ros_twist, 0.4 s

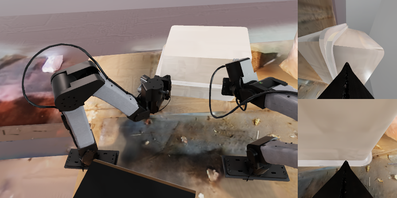R 280 -258 161, 77 -14 -62, -14 -99 5, 0. L 318 8 171, 95 -28 -11, 11 -2 99, 0. Camera -256 -7 704, 64 12 -76, 9 -99 -9

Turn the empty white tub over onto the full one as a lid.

right_twist: {linear: {x: 0.001, y: 0.002, z: 0.002}, angular: {x: 0.01, y: 0.00, z: 0.00}}
right_gripper: {position: 0.000}
left_twist: {linear: {x: 0.001, y: 0.000, z: 0.000}, angular: {x: 0.00, y: 0.00, z: -0.01}}
left_gripper: {position: 0.000}
